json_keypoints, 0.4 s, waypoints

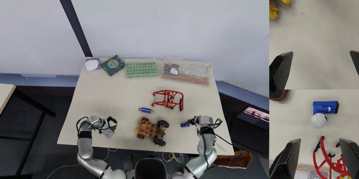R 341 -307 118, 27 3 -96, -15 99 -1, 54. L 281 219 115, 6 -40 -92, -64 69 -34, 80. Camera 71 60 1021, 48 2 -88, 4 -100 0
{"right": {"points": [308.9, -311.5, 233.3, 346.9, -344.2, 118.1, 335.7, -270.7, 117.6]}, "left": {"points": [274.1, 266.2, 225.3, 248.7, 253.2, 98.5, 313.0, 184.4, 132.1]}}

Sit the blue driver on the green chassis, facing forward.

{"right": {"points": [312.0, -315.7, 179.8, 348.6, -345.3, 63.2, 335.5, -271.5, 64.5]}, "left": {"points": [273.8, 266.9, 224.5, 247.9, 254.1, 97.6, 312.8, 185.0, 131.3]}}
